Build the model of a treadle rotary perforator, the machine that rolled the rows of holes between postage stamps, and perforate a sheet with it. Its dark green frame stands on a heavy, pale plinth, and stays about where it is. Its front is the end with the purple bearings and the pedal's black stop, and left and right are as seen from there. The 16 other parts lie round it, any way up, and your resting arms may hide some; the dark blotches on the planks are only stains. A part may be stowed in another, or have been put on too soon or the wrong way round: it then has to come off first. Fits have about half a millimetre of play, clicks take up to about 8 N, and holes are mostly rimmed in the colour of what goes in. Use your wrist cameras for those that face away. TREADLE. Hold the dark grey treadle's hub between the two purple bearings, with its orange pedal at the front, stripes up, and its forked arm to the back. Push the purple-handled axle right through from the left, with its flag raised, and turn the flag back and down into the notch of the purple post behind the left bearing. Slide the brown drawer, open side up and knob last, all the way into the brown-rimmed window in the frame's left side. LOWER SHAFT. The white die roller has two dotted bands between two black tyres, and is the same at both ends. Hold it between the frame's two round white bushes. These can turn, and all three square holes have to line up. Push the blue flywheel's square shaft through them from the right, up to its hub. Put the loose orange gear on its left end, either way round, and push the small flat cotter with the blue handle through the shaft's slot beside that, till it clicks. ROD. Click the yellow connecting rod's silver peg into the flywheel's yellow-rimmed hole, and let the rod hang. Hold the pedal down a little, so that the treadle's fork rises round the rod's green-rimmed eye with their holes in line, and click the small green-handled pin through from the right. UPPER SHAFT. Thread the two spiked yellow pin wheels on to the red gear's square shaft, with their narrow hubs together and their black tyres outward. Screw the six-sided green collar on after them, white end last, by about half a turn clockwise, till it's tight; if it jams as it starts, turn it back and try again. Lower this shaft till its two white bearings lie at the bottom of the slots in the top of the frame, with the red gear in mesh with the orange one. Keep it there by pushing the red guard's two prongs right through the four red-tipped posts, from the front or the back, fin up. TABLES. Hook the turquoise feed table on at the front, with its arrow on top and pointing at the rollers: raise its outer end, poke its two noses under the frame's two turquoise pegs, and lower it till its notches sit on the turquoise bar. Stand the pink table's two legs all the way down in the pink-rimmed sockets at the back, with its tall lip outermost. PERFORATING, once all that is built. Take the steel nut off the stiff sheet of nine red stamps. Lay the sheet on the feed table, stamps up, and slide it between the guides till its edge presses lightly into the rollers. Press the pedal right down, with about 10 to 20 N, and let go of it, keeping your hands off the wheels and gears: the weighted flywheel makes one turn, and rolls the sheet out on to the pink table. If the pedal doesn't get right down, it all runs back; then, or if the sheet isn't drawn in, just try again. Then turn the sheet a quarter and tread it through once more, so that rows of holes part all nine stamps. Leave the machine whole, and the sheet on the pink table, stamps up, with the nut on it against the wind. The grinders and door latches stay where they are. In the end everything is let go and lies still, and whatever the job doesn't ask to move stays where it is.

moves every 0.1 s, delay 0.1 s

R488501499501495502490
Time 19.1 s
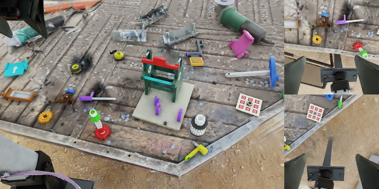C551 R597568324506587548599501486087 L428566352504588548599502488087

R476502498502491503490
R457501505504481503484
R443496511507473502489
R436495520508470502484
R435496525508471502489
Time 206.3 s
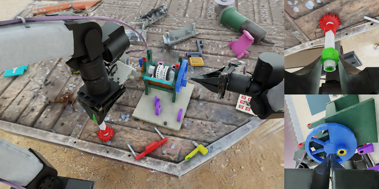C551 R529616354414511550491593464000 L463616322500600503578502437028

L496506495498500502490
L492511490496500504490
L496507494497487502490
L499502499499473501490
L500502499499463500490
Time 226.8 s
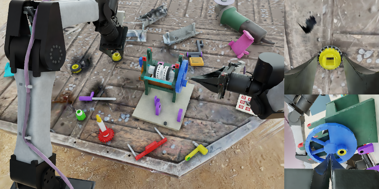C551 R529616354414511550491593464000 L464631407507589546598501482046

L499440439497480495490
L499448433496478496490
L498454433497476497490
L496461430498475499490
L495465430500474500490
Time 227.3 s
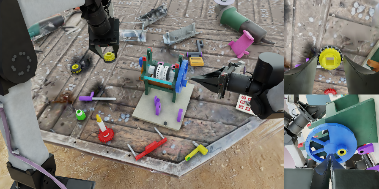C551 R529616354414511550491593464000 L463611382498592538600500504046

L494471429502474501490
L493477429503473501490
L492485429505473502490
L491491430506473502490
L493495437508475503490
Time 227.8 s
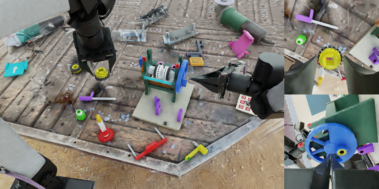C551 R529616354414511550491593464000 L462602351484593534596506528046

L495497444510476503490
L494502449512477502490
L491506451513478501490
L489508464512480500490
L491510478511483499490
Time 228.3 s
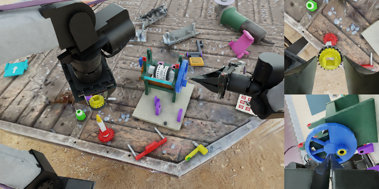C551 R529616354414511550491593464000 L462602327472589537588509546046

L494510492509487498490
L495509498507491498490
L494505500506494498490
L494502499505496499490
L494501498504497499490
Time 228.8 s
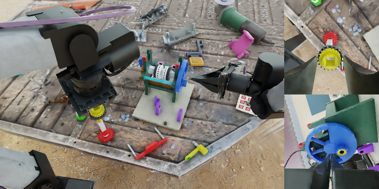C551 R529616354414511550491593464000 L462604324469586539583504556046

L494501499503498499490
L494502498503498500490
L494502498503498500490
L495501499
L497500500
